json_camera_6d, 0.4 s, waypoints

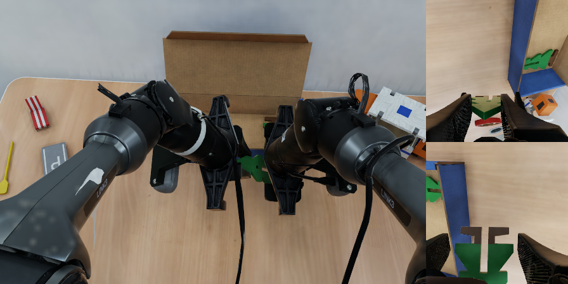R 99 46 650, -12 30 94, -4 95 -31, 71. L 44 34 618, 52 29 80, 4 -95 32, 31. Camera 655, 0 -56 -83
{"right": {"position": [0.099, 0.046, 0.650], "rotation": [0.992, 0.078, 0.103, -0.043, 0.949, -0.311], "gripper": 0.071}, "left": {"position": [0.044, 0.034, 0.618], "rotation": [-0.850, 0.138, 0.508, 0.039, -0.946, 0.323], "gripper": 0.031}}

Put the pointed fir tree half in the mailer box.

{"right": {"position": [0.098, 0.048, 0.652], "rotation": [0.992, 0.079, 0.103, -0.042, 0.946, -0.321], "gripper": 0.015}, "left": {"position": [0.044, 0.034, 0.618], "rotation": [-0.850, 0.138, 0.508, 0.039, -0.946, 0.323], "gripper": 0.000}}
